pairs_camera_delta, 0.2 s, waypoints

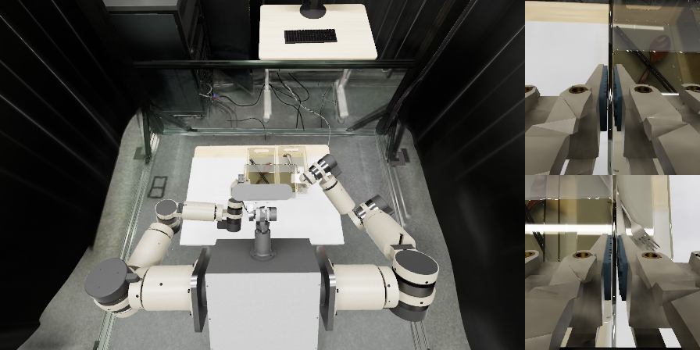R 166 20 1295, -2 4 100, 100 2 2, 4. L -90 21 1301, 4 -27 96, 100 -3 -4, 4. Camera 1303, -1 -48 -87

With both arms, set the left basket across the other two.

R: position x=+4 y=-11 z=+6 rotation rx=+0.0 ry=-0.1 rz=+0.1 grip=-4 | L: position x=+5 y=-11 z=+6 rotation rx=+0.0 ry=-0.1 rz=+0.0 grip=-4
